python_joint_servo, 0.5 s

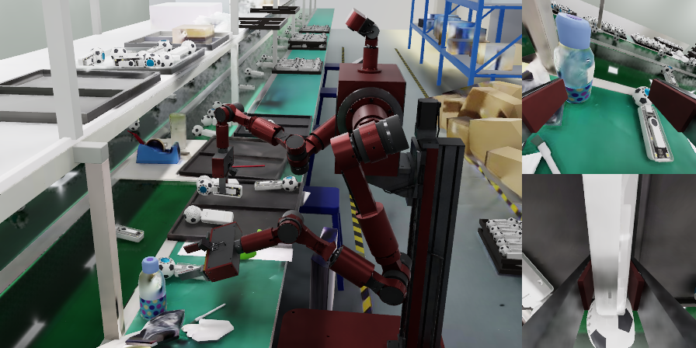R joints 147 -126 -40 -80 -60 102 152, 506 -255 73, 0 -1 -100, 3 100 -1, 27. L joints -67 -96 106 -141 20 51 -23, 461 421 130, 93 0 -37, 11 -96 27, 92. Camera 73 1705 861, 14 -93 -34, -99 -15 0
right.servo_j([2.558, -2.204, -0.703, -1.390, -1.053, 1.778, 2.646])
right.gripper.move(0.027)
left.servo_j([-1.171, -1.682, 1.847, -2.463, 0.351, 0.894, -0.400])
left.gripper.move(0.092)

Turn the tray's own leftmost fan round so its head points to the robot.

right.servo_j([2.523, -2.154, -0.804, -1.385, -0.972, 1.833, 1.856])
right.gripper.move(0.000)
left.servo_j([-1.176, -1.685, 1.849, -2.461, 0.354, 0.894, -0.400])
